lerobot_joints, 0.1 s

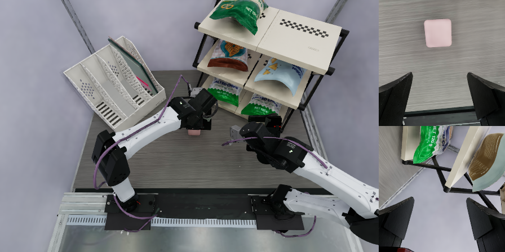R joints 51 56 55 -53 50 -53, 239 -248 259, 82 -20 -53, 55 5 83, 86. L joints -50 100 89 -53 -22 -41, 293 36 178, 54 -6 -84, -6 -100 3, 86. Camera -126 32 914, 49 3 -87, 1 -100 -2
{"right_j1.pos": 50.8, "right_j2.pos": 55.7, "right_j3.pos": 54.5, "right_j4.pos": -53.3, "right_j5.pos": 50.3, "right_j6.pos": -52.6, "right_grip.pos": 100, "left_j1.pos": -49.6, "left_j2.pos": 99.6, "left_j3.pos": 88.5, "left_j4.pos": -53.3, "left_j5.pos": -22.1, "left_j6.pos": -40.5, "left_grip.pos": 100}

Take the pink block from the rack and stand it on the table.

{"right_j1.pos": 50.8, "right_j2.pos": 55.7, "right_j3.pos": 54.5, "right_j4.pos": -53.3, "right_j5.pos": 50.3, "right_j6.pos": -52.6, "right_grip.pos": 100, "left_j1.pos": -49.5, "left_j2.pos": 98.2, "left_j3.pos": 88.0, "left_j4.pos": -52.9, "left_j5.pos": -23.6, "left_j6.pos": -40.9, "left_grip.pos": 100}
